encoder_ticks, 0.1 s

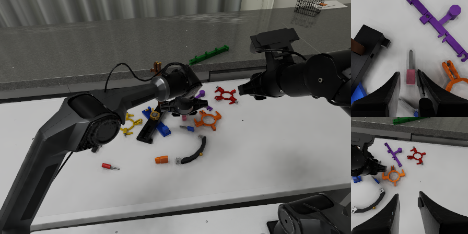R joints 8 48 -45 1 46 -1, 248 -246 244, 69 10 -71, 17 -98 2, 23. L joints -53 137 -118 30 54 -66, 408 -92 42, 53 -2 -85, -2 -100 1, 24. Camera -172 -31 582, 72 -4 -70, -9 -99 -4
2138,2592,1532,2055,2566,2037,23,1445,3605,708,2387,2663,1301,24

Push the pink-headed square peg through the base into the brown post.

2138,2592,1532,2055,2566,2037,23,1435,3510,810,2386,2671,1297,25
